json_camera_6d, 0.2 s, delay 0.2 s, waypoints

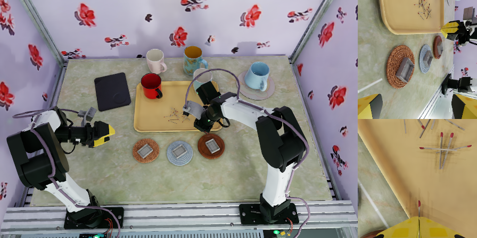R 82 26 1038, -31 33 89, 46 -77 45, 1. L -257 60 936, 86 6 52, 49 -40 -77, 67. Camera 955, 0 -51 -86
{"right": {"position": [0.082, 0.026, 1.038], "rotation": [-0.832, -0.549, -0.082, 0.462, -0.767, 0.445], "gripper": 0.001}, "left": {"position": [-0.257, 0.060, 0.936], "rotation": [-0.161, -0.916, 0.367, 0.493, -0.397, -0.774], "gripper": 0.067}}

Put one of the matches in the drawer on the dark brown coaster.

{"right": {"position": [0.095, 0.030, 1.016], "rotation": [-0.653, -0.749, -0.117, 0.679, -0.646, 0.349], "gripper": 0.000}, "left": {"position": [-0.257, 0.061, 0.936], "rotation": [-0.164, -0.917, 0.365, 0.494, -0.396, -0.774], "gripper": 0.068}}
